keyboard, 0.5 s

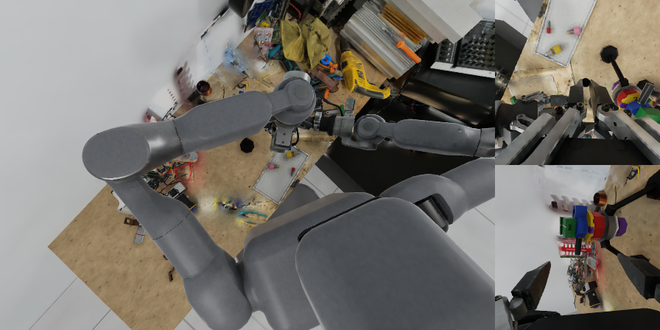R 107 863 266, -91 33 23, 36 93 7, 88. L 96 820 193, 0 100 -2, -99 0 17, 11. Camera 1094, 0 99 12, 100 0 0

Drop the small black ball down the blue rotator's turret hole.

L> a39 r6 w57 q7 x11
